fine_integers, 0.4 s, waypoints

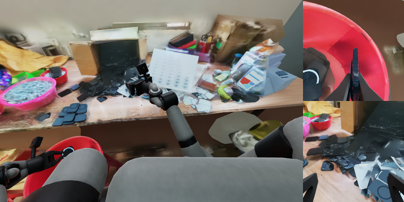R 558 158 213, 68 71 -17, 72 -69 -4, 84. L 268 495 -14, 63 -39 -67, 4 -84 53, 9. Base. Camera 64 61 572, 70 0 -72, 0 -100 0
55841,15833,21320,-19143,-7753,-15847,8422,26762,49467,-1443,24596,3008,8653,904,0,0,0

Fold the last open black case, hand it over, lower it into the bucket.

55845,15836,21341,-19200,-7774,-15934,8509,24590,52054,-6191,24980,5759,8065,0,0,0,5
